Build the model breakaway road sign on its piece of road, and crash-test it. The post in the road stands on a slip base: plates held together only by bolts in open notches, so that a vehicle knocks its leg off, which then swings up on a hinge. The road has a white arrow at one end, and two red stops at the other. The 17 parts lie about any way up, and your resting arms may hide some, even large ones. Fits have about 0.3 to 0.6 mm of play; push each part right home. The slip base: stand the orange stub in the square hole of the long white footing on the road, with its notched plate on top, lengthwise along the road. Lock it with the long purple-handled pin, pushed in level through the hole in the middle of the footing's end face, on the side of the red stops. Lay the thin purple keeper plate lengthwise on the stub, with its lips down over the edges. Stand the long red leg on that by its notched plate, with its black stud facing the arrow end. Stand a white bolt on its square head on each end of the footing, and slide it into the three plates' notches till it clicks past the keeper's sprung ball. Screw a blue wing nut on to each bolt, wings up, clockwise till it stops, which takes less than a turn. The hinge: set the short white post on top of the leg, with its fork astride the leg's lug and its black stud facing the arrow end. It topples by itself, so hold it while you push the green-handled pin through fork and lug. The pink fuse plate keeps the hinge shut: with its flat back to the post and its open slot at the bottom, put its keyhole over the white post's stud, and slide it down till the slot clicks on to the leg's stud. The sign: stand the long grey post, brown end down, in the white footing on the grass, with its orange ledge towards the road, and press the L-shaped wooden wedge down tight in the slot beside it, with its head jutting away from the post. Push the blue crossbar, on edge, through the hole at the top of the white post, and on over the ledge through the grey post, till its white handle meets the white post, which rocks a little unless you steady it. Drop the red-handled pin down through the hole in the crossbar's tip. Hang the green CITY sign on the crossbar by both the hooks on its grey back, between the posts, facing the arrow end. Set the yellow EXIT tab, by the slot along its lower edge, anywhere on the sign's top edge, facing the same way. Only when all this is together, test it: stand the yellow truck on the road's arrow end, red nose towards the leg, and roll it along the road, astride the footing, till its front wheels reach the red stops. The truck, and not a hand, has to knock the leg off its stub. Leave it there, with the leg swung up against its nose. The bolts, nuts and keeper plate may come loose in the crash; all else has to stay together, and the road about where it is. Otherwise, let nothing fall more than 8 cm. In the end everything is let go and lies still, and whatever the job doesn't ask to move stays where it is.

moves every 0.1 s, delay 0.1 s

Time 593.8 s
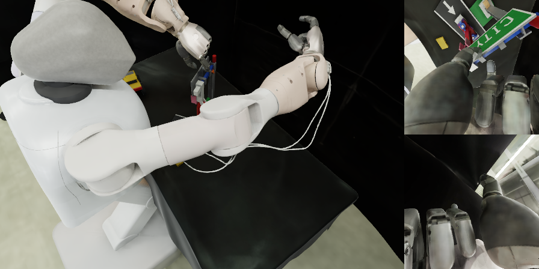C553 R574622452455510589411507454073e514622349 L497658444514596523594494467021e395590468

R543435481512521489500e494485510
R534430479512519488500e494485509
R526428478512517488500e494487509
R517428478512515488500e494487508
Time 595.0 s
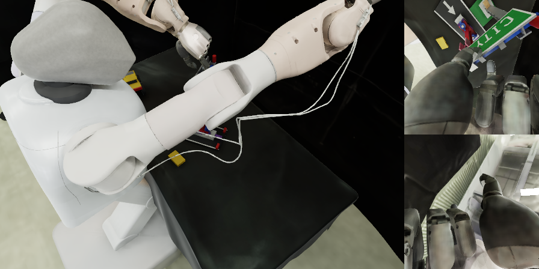C553 R594554431507474596414548519073e508609356 L497658444514596523594494467021e395590468

hold
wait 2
R501501501501500501500e500500500
R505508504502500505500e500500500
R510518507502500510500e500500500
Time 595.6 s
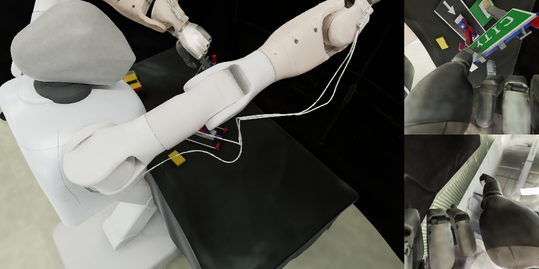C553 R595555431507473596413546519073e508609356 L497658444514596523594494467021e395590468

R515528509503500515500e500498498
R519538511504500520500e500497498
R521550513504501525500e500498499
R520565515503501529500e500497498
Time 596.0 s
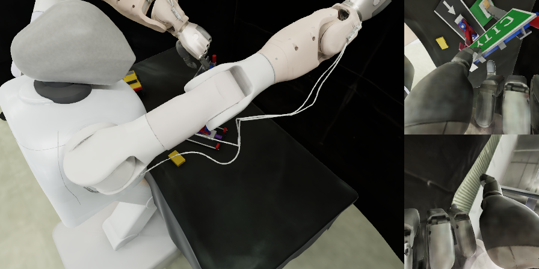C553 R602569435514471595404521521073e508610356 L497658444514596523594494467021e395590468

R518576513503502533500e500498499
R514591512501504536500e500499500
R505604511500505539500e500500500
R492616508498505543500e500500499
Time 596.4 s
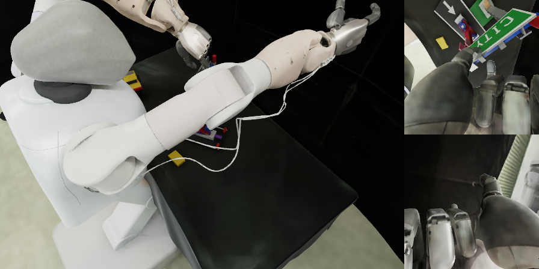C553 R609606441532480593408469525073e508609356 L497658444514596523594494467021e395590468

R477623502496506545500e500499499
R461629495495508547500e500499499
R444628487493509548500e501500499
R426623479490509548500e501500499
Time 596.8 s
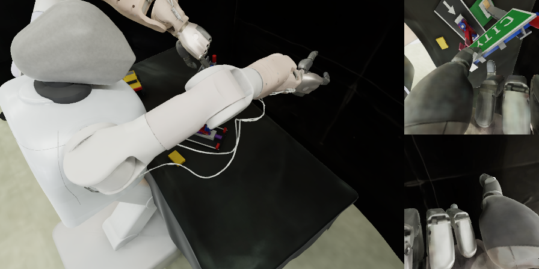C553 R596661441544514589453420536073e508609356 L497658444514596523594494467021e395590468

R410613471488509548500e500499499
R399597464488510546500e500499499
R391580458486511544500e500499499
R387563454485511543500e500500499
